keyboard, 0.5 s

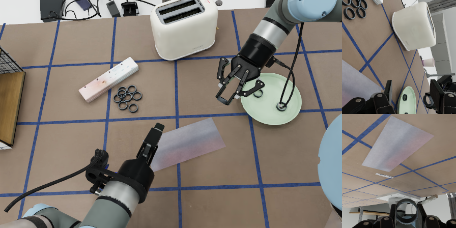R 108 636 343, -56 54 -63, 76 3 -65, 31. L -71 608 230, 28 41 87, 33 -89 31, 54. Camera 813, -5 90 42, 100 6 0

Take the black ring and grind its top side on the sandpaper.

R> a62 r41 s24 k16 e2 j13 x31 L> d31 r29 w29 i13 q9 l10
